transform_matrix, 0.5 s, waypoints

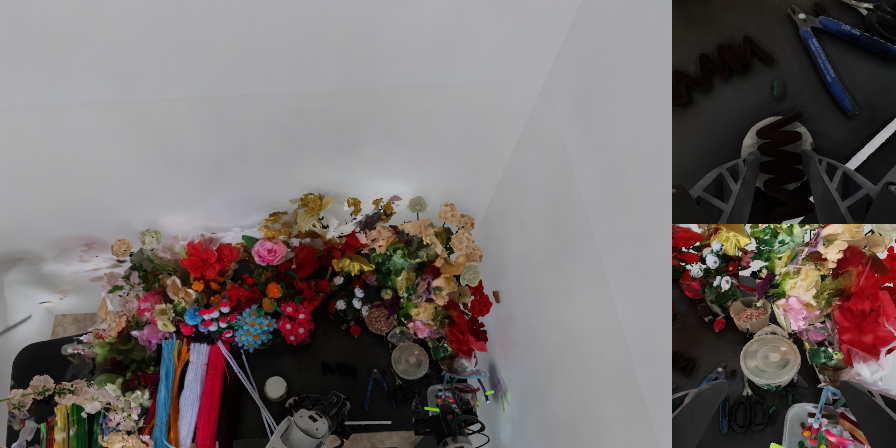R 255 -213 173, 81 9 -58, 14 -99 3, 82. L 265 24 26, 37 -33 -87, -65 -76 2, 29. Camera 28 1 1495, 47 0 -88, -5 -100 -2
right matrix: 0.570 0.137 0.810 0.255 0.103 -0.990 0.095 -0.213 0.815 0.029 -0.579 0.173; gripper: 0.082
left matrix: 0.668 -0.647 0.368 0.265 -0.554 -0.762 -0.334 0.024 0.497 0.019 -0.868 0.026; gripper: 0.029

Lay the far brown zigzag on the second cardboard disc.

left matrix: 0.668 -0.645 0.370 0.267 -0.553 -0.764 -0.332 0.024 0.497 0.017 -0.868 0.017; gripper: 0.040
